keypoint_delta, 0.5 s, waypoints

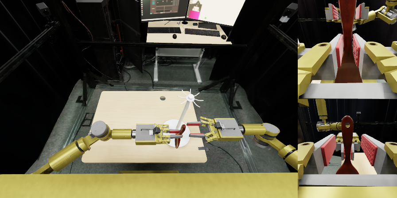R 188 532 243, -100 0 0, 0 0 100, 44. L 140 578 242, 100 0 0, 0 -1 -100, 15. Base. Camera 880, 0 79 61, 100 0 0

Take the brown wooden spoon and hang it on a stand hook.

R469499498501500504501499495 L500500500500500515500500485 B500500500
